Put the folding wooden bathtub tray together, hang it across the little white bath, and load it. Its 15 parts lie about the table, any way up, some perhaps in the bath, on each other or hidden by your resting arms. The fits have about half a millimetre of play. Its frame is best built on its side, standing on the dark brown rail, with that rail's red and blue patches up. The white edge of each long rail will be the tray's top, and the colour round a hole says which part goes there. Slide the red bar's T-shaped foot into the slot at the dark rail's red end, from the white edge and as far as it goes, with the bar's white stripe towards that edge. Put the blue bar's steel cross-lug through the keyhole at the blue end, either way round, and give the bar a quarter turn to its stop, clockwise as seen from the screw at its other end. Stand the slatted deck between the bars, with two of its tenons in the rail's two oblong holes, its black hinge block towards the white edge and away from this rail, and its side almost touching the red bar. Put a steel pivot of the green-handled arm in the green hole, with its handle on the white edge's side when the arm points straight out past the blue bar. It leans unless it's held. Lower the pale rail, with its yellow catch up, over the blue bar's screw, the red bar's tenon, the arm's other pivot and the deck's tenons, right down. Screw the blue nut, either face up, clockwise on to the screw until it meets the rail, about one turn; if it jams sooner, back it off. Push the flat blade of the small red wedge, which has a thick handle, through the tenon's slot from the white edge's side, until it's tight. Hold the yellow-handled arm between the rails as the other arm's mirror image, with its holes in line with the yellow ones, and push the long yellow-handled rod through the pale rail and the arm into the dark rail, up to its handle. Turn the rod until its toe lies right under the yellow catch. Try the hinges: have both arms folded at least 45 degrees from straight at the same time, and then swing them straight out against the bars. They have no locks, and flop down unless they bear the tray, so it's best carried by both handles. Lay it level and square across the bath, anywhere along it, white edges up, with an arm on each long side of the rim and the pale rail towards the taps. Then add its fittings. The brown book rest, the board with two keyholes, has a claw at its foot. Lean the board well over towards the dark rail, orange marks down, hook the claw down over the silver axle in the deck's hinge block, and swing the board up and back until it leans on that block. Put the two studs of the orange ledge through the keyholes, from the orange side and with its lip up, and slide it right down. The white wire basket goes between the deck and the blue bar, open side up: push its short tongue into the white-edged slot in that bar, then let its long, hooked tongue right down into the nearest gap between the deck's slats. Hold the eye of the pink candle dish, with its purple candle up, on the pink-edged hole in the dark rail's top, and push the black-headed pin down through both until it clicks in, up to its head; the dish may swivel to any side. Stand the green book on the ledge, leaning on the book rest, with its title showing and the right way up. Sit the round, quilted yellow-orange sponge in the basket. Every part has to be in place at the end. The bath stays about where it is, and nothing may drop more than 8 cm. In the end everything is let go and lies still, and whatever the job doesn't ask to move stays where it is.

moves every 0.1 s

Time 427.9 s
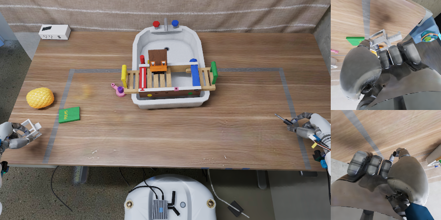C563 R615689331464588531424492435015e618635194 L376687322515597519422500563000e386630188

R478486517501495502490 L526488510
R478487517501495502490e499505516 L526488510501503500500
R473487519501494503490e499506518 L530488511501504501500
R469484522502494504490 L535486512501505501500
R478488516501496503490 L526489510501504500500
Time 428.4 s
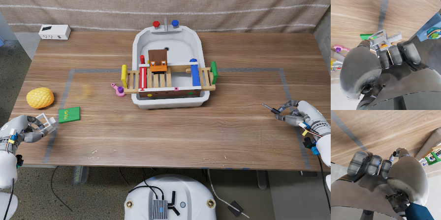C563 R604683340457585530431490429015e618636202 L390682326516597518426500567000e385630193

R478488516501495503490 L525489510501503500500
R474488518501494503490 L529488510500503501500
R470486522501494504490 L536486513501505501500
R478489517501495503490 L527489510501504500500
R479489517501495502490 L526490510501503500500
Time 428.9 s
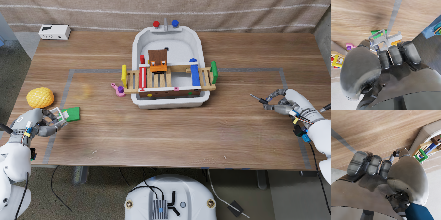C563 R593679347450582527437487423015e619637210 L402678329517597517430499571000e383629199

R475489519501495503490 L530489511501503501500
R470486522501494504490 L536487513501505501500
R478489517501495503490 L527489510501504500500e500503517
R478489517502495502490 L526490510501504500500e500504518
R474490519501494503490 L530490512501504500500
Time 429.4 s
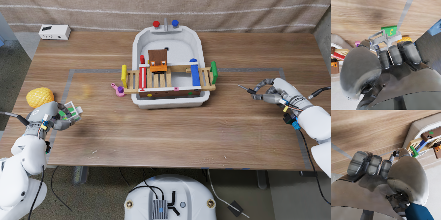C563 R582674356444579524445486418015e618637219 L415675333517597516433499575000e383629208

R469488521501493504490 L536487514501505500500
R478490517501495503490 L526489510501504500500
R477491517501495503490 L526490510501504501500
R473491519501495504490 L530491512500504501500
R468489522502494504490 L536488514501505500500e505506532
